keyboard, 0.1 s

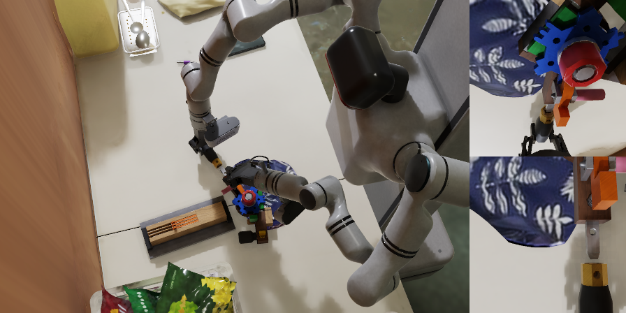R -85 1366 722, 2 100 -4, -81 0 -58, 29. L -13 1258 598, -60 64 48, -70 -14 -70, 0. Camera 1385, 0 89 45, 100 0 0

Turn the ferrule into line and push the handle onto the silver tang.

R> d1 s2 x29
